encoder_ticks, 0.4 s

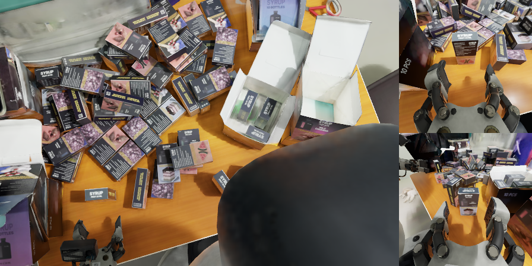R joints -55 -25 -24 -107 -47 27 -58, 191 -108 98, 64 77 0, 77 -64 0, 74. L joints 59 -18 26 -113 4 39 72, 216 296 65, 93 -16 -34, -17 -99 0, 73. Camera 165 76 1022, 20 -5 -98, -26 -97 0
1418,1762,1779,827,1517,2359,1391,74,2722,1844,2342,762,2090,2488,2862,73

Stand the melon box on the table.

done
